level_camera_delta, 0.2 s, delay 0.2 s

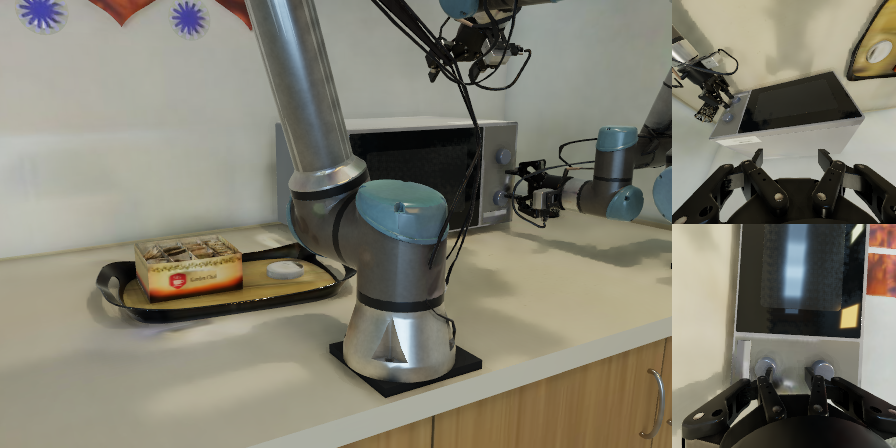R 432 241 1442, -54 0 84, -6 -100 -4, 55. L 236 -9 1244, -24 64 73, -95 -1 -30, 87. Camera 372, 0 23 97, 100 0 0

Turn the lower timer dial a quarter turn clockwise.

R501524498521500466501 L500500500500500500501
